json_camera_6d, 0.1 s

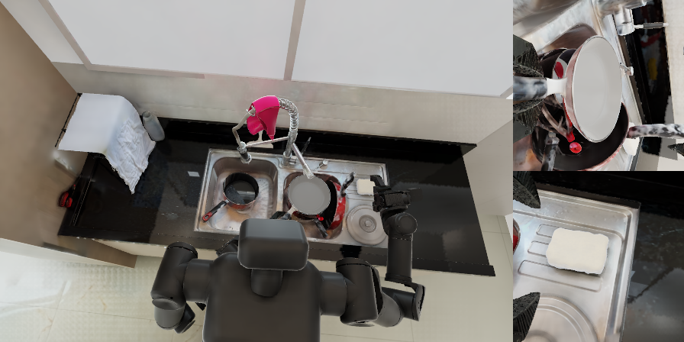R 516 90 1270, 6 -7 100, 11 99 6, 95. L 138 206 1278, 62 -39 68, 71 64 -28, 28. Camera 1258, 2 -41 -91
{"right": {"position": [0.516, 0.090, 1.270], "rotation": [0.992, -0.111, -0.067, 0.115, 0.992, 0.060], "gripper": 0.095}, "left": {"position": [0.138, 0.206, 1.278], "rotation": [0.326, -0.657, -0.679, 0.710, 0.645, -0.282], "gripper": 0.028}}

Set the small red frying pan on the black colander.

{"right": {"position": [0.518, 0.078, 1.283], "rotation": [0.991, -0.064, -0.113, 0.065, 0.998, 0.005], "gripper": 0.095}, "left": {"position": [0.141, 0.212, 1.288], "rotation": [0.335, -0.660, -0.672, 0.707, 0.648, -0.283], "gripper": 0.000}}
